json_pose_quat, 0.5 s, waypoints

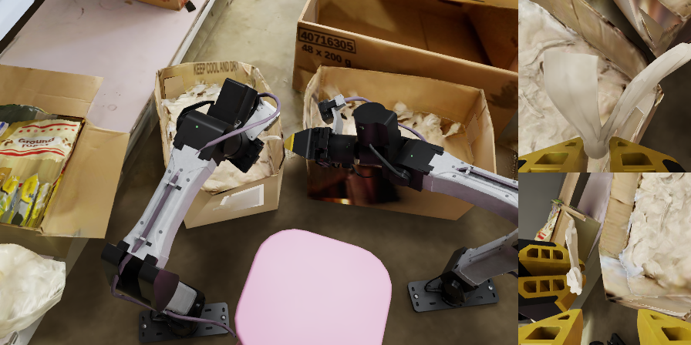R 253 43 302, 39 87 -31, 30 -44 -85, 31. L 261 138 299, 44 -29 -85, -72 -69 -14, 11. Camera -310 177 1145, 51 -6 -86, -11 -99 0
{"right": {"position": [0.253, 0.043, 0.302], "rotation": [0.529, -0.810, -0.021, -0.253], "gripper": 0.031}, "left": {"position": [0.261, 0.138, 0.299], "rotation": [0.044, 0.877, -0.394, 0.271], "gripper": 0.011}}

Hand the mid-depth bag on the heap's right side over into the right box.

{"right": {"position": [0.254, 0.048, 0.323], "rotation": [0.542, -0.797, -0.012, -0.265], "gripper": 0.032}, "left": {"position": [0.263, 0.134, 0.298], "rotation": [0.046, 0.879, -0.392, 0.270], "gripper": 0.008}}
